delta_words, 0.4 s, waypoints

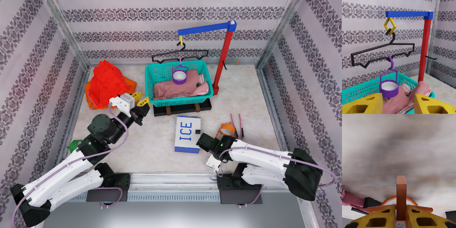R 227 886 320, 24 86 45, -88 1 47, 7. L -110 570 395, 58 -10 81, 81 -5 -59, 26. Camera 945, -1 87 50, 100 2 0

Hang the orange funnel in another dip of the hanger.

R right 6 up 51 near 6 tipnear 1 cw 2 close 7 L right 0 close 1
